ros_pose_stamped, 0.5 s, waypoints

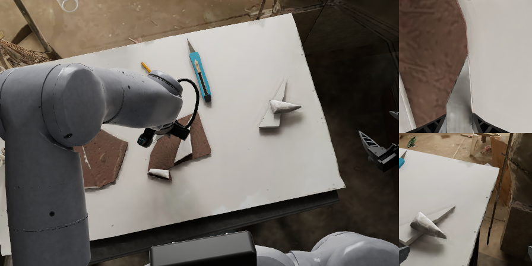R 246 -405 220, 75 30 -59, 37 -93 1, 78. L 352 44 60, 0 0 -100, 64 77 0, 16. Camera 95 -1 1118, 21 -3 -98, -16 -99 0
right_pose: {position: {x: 0.2458, y: -0.4047, z: 0.2203}, orientation: {x: -0.875, y: -0.170, z: -0.445, w: 0.082}}
right_gripper: {position: 0.0784}
left_pose: {position: {x: 0.3522, y: 0.0442, z: 0.0602}, orientation: {x: -0.338, y: -0.941, z: -0.002, w: 0.000}}
left_gripper: {position: 0.0161}

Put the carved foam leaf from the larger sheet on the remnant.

left_pose: {position: {x: 0.3500, y: 0.0422, z: 0.0345}, orientation: {x: -0.338, y: -0.941, z: 0.000, w: 0.001}}
left_gripper: {position: 0.0100}
